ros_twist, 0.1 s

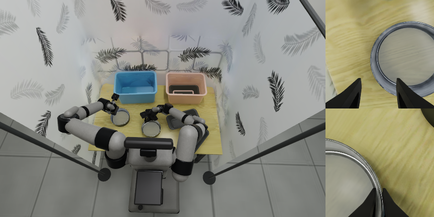R 355 75 35, -35 55 -76, 84 53 0, 7. L 395 315 136, 32 9 -94, -29 -94 -19, 40. Camera -185 -43 1275, 47 -1 -88, 2 -100 2

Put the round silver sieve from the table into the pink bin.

right_twist: {linear: {x: 0.007, y: -0.022, z: 0.117}, angular: {x: -0.01, y: 0.00, z: -0.07}}
right_gripper: {position: 0.000}
left_twist: {linear: {x: 0.000, y: 0.000, z: 0.000}, angular: {x: 0.00, y: 0.00, z: 0.00}}
left_gripper: {position: 0.040}
